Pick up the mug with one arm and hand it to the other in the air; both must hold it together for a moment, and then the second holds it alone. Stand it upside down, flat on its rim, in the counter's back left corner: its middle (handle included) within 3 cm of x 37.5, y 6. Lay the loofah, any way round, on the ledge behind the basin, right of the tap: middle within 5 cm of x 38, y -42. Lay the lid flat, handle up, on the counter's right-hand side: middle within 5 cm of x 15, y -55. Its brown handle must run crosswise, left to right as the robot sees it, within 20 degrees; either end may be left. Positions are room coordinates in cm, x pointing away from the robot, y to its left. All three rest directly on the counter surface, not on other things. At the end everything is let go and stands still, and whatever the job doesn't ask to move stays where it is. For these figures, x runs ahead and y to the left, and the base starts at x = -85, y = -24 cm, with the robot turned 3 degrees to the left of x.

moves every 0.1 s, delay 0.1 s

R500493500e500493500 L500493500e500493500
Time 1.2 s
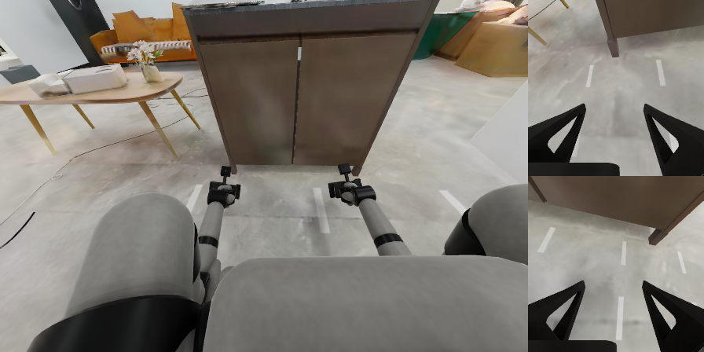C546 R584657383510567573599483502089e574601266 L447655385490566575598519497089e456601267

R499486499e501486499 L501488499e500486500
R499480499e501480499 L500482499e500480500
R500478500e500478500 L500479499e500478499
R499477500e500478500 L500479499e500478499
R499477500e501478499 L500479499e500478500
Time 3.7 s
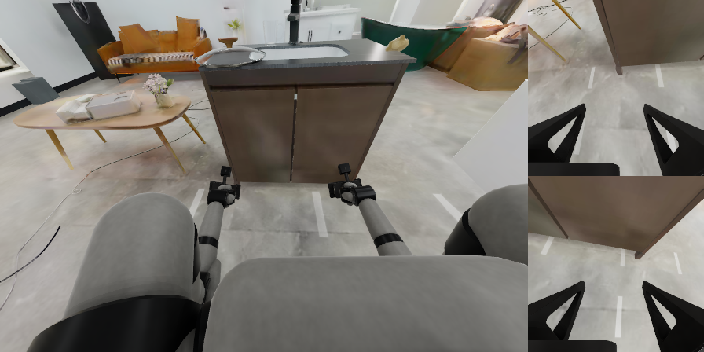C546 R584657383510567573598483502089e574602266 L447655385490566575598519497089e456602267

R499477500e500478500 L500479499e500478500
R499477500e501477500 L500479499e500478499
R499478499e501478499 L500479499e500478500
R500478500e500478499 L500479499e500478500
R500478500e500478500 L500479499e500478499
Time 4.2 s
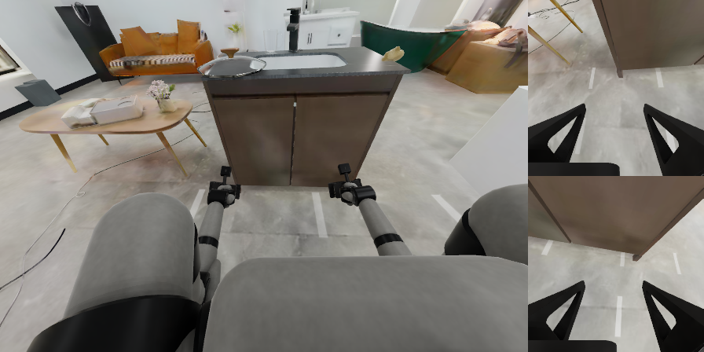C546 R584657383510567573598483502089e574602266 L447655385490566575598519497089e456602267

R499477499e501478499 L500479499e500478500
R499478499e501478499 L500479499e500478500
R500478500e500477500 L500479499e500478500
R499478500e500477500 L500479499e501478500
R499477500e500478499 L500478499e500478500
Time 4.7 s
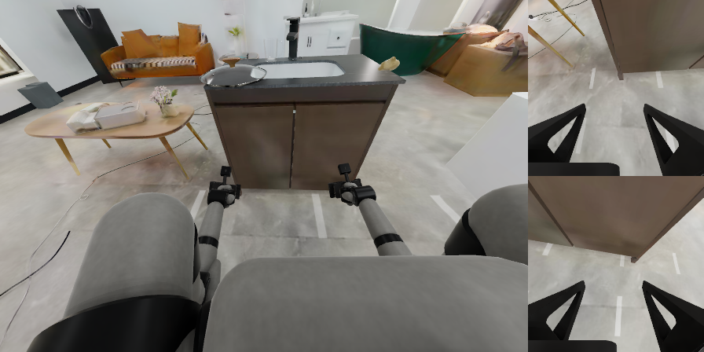C546 R584657383510567573598483502089e574602266 L447655385490566575598519497089e456602267

R500478499e501478499 L501478500e500478500
R500478499e501478499 L500478500e500478500
R500478500e501478499 L500478500e500478500
R499477500e500478500 L500479499e500478500
R499477500e500478499 L500479499e500478500
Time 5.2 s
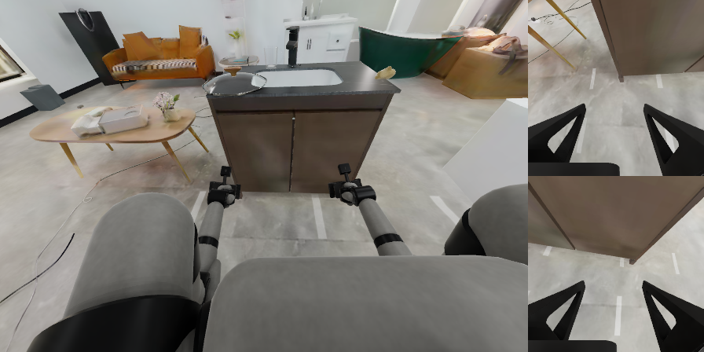C546 R584657383510567573598483502089e574602266 L447655385490566575598519497089e456602267

R499477500e501477499 L500478500e500477500
R500478499e501478499 L500478500e500477500
R500477500e500478499 L500478500e500478500
R499477500e500478500 L500478500e500478500
R499478500e501478499 L500478500e500478500
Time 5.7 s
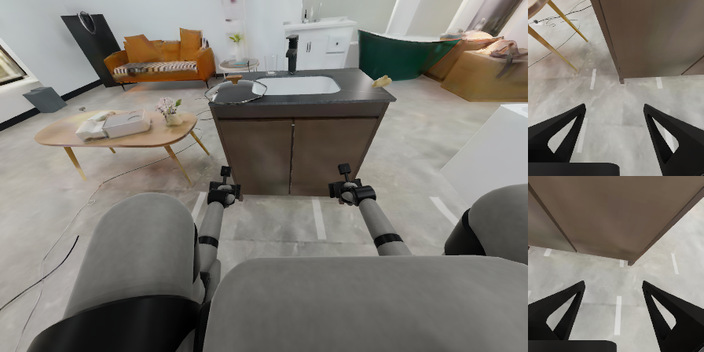C546 R584657383510567573598483502089e574602266 L447655385490566575598519497089e456602267

R499478499e501478499 L500478500e500478500
R499477500e501478499 L500478499e500478500
R500477500e500477500 L500479499e500478500
R500477500e500477500 L500479499e501478500
R499477500e500478499 L500478500e501478500
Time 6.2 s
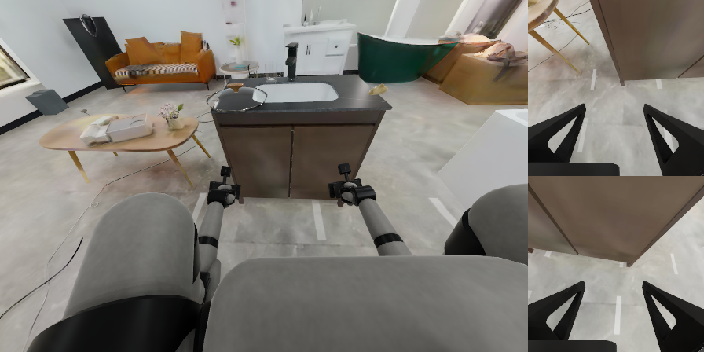C546 R584657383510567573598483502089e574602266 L447655385490566575598519497089e456602267

R499478500e501478499 L500478500e500478500
R499478499e501478499 L500478500e500478500
R500477500e501478499 L500478500e500477500
R499477500e500478500 L501478500e500477500
R499478500e500478499 L500478500e500478500
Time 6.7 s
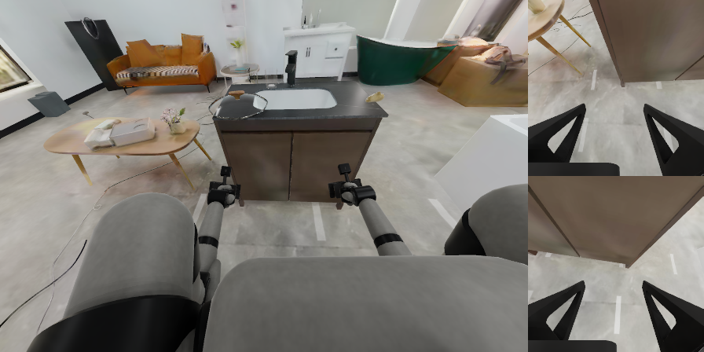C546 R584657383510567573598483502089e574602266 L447655385490566575598519497089e456602267

R500477500e501478499 L500478500e500478500
R500483499e501484499 L500485499e500484500
R499490500e501490499 L500492499e500491500
R499496500e500495500 L500497499e500496500
R499498500e500497500 Le501497500
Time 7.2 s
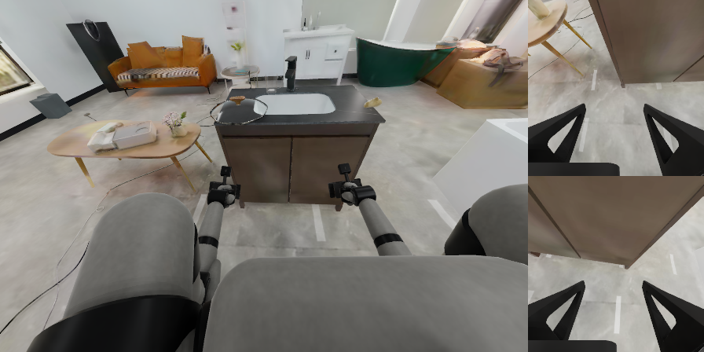C546 R584657383510567573599483502089e574602266 L447655385490566575598519497089e456602267

R499498500e500497500 Le501497500
R500498500e500497500 Le500497500
R500498500
hold
R500498500
R499498500
R499498500
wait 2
